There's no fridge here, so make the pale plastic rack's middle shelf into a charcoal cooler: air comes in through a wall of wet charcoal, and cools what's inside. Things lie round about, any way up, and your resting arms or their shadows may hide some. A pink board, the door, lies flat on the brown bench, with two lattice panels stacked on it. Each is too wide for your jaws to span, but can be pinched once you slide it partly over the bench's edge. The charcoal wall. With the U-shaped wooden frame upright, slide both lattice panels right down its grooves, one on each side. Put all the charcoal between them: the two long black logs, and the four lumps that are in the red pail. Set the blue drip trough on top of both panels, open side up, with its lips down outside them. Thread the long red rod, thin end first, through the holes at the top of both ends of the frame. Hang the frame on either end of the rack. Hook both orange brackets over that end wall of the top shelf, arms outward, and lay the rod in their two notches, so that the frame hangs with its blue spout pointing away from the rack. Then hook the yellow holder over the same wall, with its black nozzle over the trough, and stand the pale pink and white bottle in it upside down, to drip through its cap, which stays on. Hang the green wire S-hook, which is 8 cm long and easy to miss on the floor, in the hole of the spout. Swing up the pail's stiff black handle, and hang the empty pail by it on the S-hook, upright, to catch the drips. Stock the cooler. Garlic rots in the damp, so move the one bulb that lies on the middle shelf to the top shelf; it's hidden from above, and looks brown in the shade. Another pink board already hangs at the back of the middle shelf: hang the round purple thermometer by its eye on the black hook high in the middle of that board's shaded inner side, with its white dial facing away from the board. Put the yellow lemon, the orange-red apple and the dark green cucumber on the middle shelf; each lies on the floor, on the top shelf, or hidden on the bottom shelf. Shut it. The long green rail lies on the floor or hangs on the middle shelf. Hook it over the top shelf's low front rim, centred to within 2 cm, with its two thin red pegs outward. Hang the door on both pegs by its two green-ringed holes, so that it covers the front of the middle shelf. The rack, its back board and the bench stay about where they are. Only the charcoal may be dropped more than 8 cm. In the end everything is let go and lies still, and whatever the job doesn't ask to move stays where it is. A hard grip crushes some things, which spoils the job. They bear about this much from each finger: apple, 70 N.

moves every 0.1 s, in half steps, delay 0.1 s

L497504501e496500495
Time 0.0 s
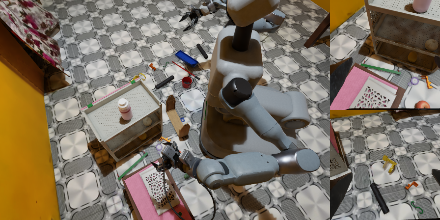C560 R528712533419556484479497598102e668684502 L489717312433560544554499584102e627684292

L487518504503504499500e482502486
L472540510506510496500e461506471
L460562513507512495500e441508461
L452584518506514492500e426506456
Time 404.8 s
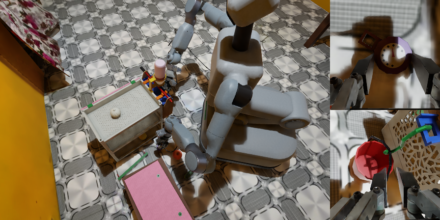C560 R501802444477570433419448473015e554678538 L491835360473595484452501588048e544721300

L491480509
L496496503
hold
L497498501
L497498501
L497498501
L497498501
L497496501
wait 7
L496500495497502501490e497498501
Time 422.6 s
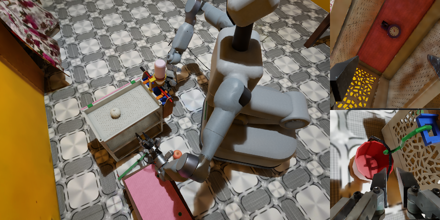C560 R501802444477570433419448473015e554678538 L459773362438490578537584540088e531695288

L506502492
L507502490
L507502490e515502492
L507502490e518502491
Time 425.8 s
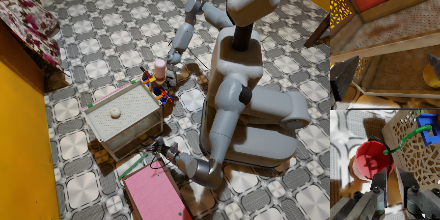C560 R501802444477570433419448473015e554678538 L465798361420527553560534573088e542696284

L510638559516488463500e536606543
L522622545518484464500e546594542
L529604531519484467500e549578536
L526578515515486474500e544556529
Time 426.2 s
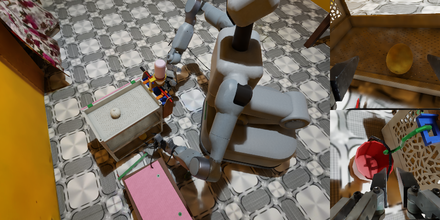C560 R501802444477570433419448473015e554678538 L469824373424541551559507581088e548714291

L516550504507490486500e529534517
L507522499503494495500e513516509
L501506498
hold
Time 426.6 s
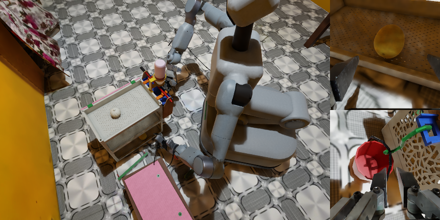C560 R501802444477570433419448473015e554678538 L471829374425544549555500584088e553720295

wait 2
L493508505
L484514510500502500500
L476514512
L470512507499502502500
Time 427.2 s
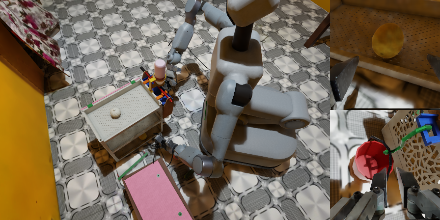C560 R501802444477570433419448473015e554678538 L469832375425544550556500583088e552722296

L479508505
L481508506e509516513
L478512511e510520516
L478514513
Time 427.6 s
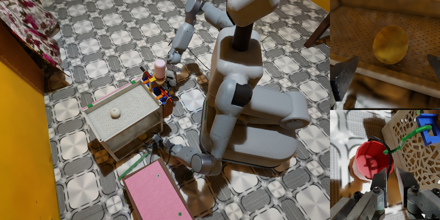C560 R501802444477570433419448473015e554678538 L465833378426544551557500582088e552724299

L477514511
L482508509
L480506508
L478512511
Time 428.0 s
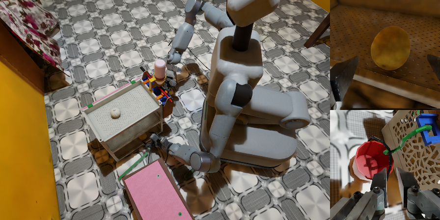C560 R501802444477570433419448473015e554678538 L462836379426544551557500583088e551728303

L474512516
L476510512e504518522
L477510511e505518521
L478512509
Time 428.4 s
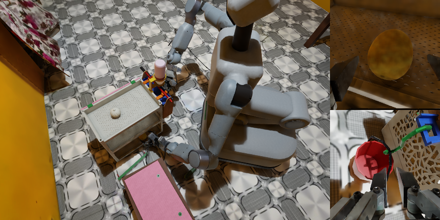C560 R501802444477570433419448473015e554678538 L457838383426543551556500583088e550730307

L486510506
L489502503
L496500500
L497500501500500500460
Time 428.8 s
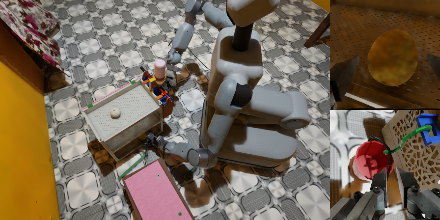C560 R501802444477570433419448473015e554678538 L456839383426544551556500583088e550732309

L497500501500500500460
L497500501500500500460
L497500501500500500460
L497498501500500500460
